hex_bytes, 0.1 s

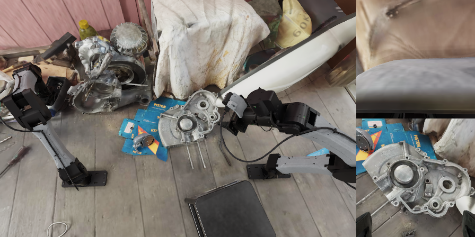R 184 634 329, -59 69 42, 46 -14 88, 85. L -691 908 538, -18 98 -5, 8 6 100, 23. Camera 936, 1 90 44, 100 -1 0

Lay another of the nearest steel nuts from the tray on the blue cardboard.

8008008008008008002288018047FE8047FB7F7CDA
